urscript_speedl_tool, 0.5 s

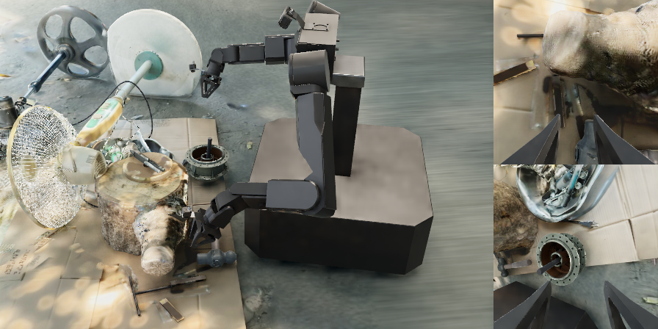R -171 1082 2093, -34 84 -43, 14 49 86, 54. L -166 1197 1324, -61 79 -8, -22 -7 97, 34. Base. Camera 1386, 0 56 83, 100 0 0

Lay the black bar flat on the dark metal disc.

speedl(in_tool([0.000, 0.000, 0.000, 0.00, 0.00, 0.00]), a=5) # right
rq_move(114) # right
speedl(in_tool([-0.085, -0.059, 0.085, 0.11, -0.02, -0.12]), a=5) # left
rq_move(169) # left
set_base([0.000, 0.000, 0.000])
